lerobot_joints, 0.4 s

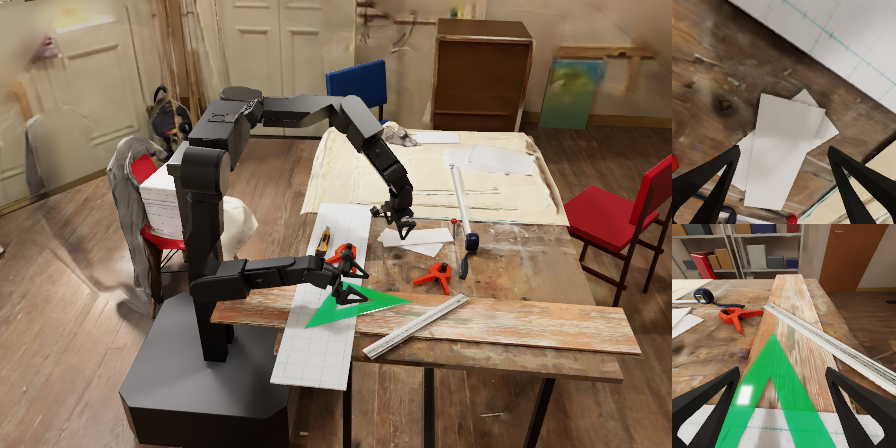R joints 4 4 -1 -106 -6 1 33, 444 -217 88, 94 3 -35, 3 -100 -2, 99. L joints 83 -14 -121 59 -22 -54 31, 531 145 51, -4 -2 -100, -47 88 0, 99. Camera 502 -1548 1223, -9 82 -56, 99 11 0
{"right_j1.pos": 4.0, "right_j2.pos": 4.4, "right_j3.pos": -0.6, "right_j4.pos": -106.2, "right_j5.pos": -5.8, "right_j6.pos": 0.6, "right_j7.pos": 32.7, "right_grip.pos": 99, "left_j1.pos": 83.5, "left_j2.pos": -13.8, "left_j3.pos": -120.8, "left_j4.pos": 58.5, "left_j5.pos": -21.9, "left_j6.pos": -54.0, "left_j7.pos": 31.3, "left_grip.pos": 99}

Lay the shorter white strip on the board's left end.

{"right_j1.pos": 3.8, "right_j2.pos": 4.7, "right_j3.pos": -0.8, "right_j4.pos": -106.3, "right_j5.pos": -6.1, "right_j6.pos": 0.7, "right_j7.pos": 33.1, "right_grip.pos": 99, "left_j1.pos": 82.6, "left_j2.pos": -10.7, "left_j3.pos": -122.4, "left_j4.pos": 47.5, "left_j5.pos": -37.8, "left_j6.pos": -44.0, "left_j7.pos": 46.9, "left_grip.pos": 99}
